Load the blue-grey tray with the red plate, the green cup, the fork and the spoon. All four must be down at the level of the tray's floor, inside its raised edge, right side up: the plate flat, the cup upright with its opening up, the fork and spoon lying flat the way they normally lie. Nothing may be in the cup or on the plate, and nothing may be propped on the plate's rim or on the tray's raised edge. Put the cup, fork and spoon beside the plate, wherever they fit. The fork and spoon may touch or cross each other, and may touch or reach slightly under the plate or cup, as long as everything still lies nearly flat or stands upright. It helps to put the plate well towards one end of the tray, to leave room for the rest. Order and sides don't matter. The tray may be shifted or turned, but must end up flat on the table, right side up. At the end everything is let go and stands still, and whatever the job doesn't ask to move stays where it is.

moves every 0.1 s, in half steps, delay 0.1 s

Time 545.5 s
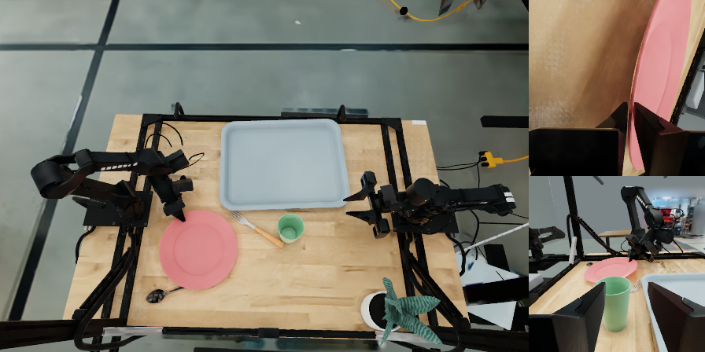C566 R560711320401502490490505599035 L437748319541564435536423447004

L520434533481482485497
R494500500498502496500 L542432563481464483498
R488500499498502494500 L559438582481450485498
R476496501495504488500 L568462592491442491498
R464498500493506482500 L571480590496442496498
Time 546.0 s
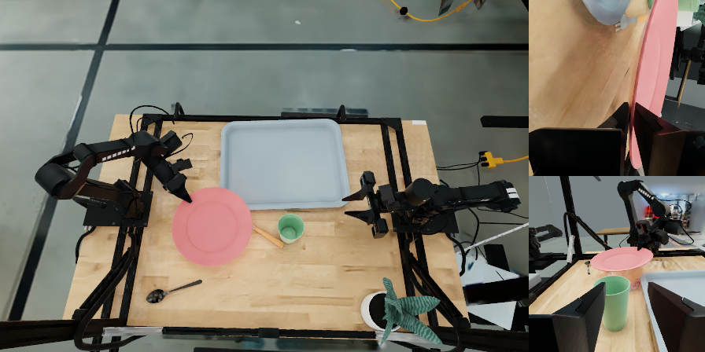C566 R557711320401507491492507599035 L448734335567550445540413470003

R442494496488510467500 L575490583500444498498
R424494497487514457500 L576492575500448500498
R402500496483520447500 L592490572500446500498
R390510497482522441500 L606490573500442498498
R380522495484524441500 L618488563498442496498
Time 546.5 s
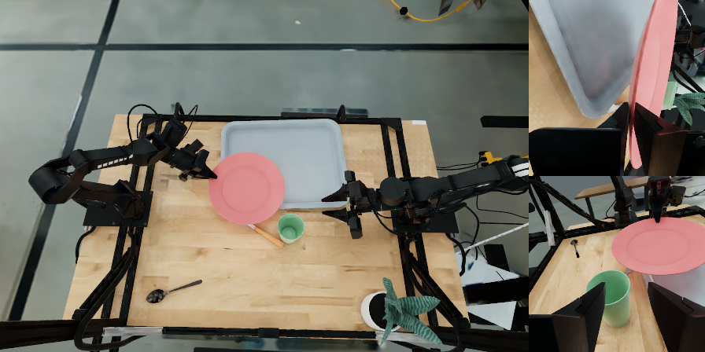C566 R537712319411546502512519598035 L470733354585550484550414493003

R376534492488524441500 L621488555498446498498
R376552490491526447500 L627486548500448498498
R378562491495526452500 L627488548500448498498
R386576491499524456500 L626494542500448498498
R394578490501524458500 L624498538498450500498
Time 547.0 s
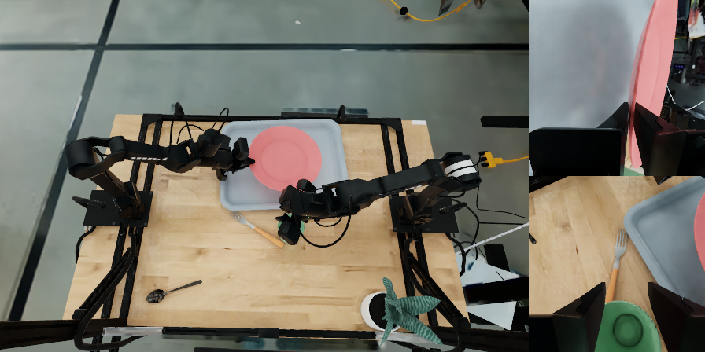C566 R507726317442580514541513590035 L500732366583551524548414515003

R420576493500522462500 L597514524498458500498
R442568494500518466500 L573528513500468498498
R470550496501512476500 L536532500500482500498
R490538499501510484500 L512524493500494500498
R500520500500506492500 L500510496
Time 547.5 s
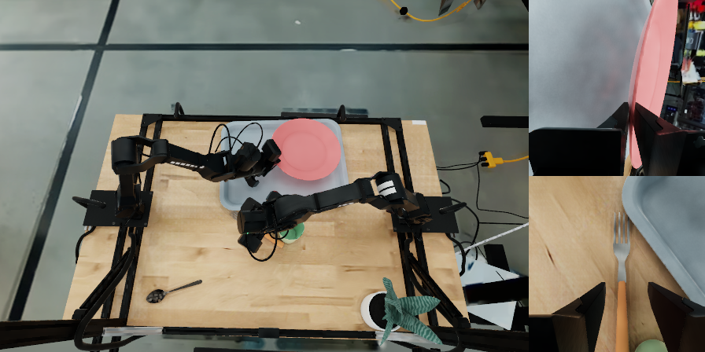C566 R495742316467592522555499584035 L515738369575551542544414526003

R500506500 L500504498
hold
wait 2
R496510502 L500508500498500504498
R490520503 L500518500496500508498
R482546507500496500500 L500532500491500513498
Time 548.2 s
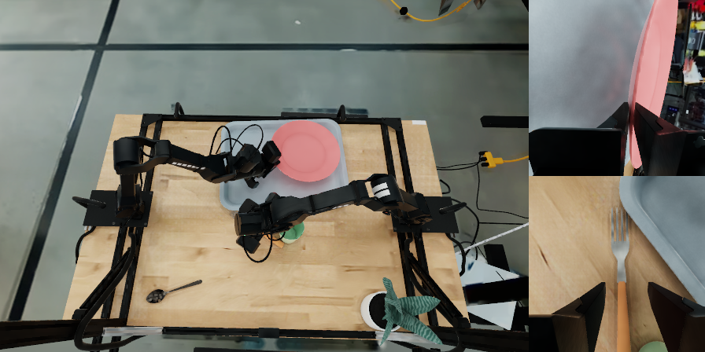C566 R494744316468592523556499583035 L515741368574554542547416526003

R475564511 L500540500489500517498
R479560509 L502530500493500514498
R488548505 L502516500496500506498
R496528502 L502504500
R498518500
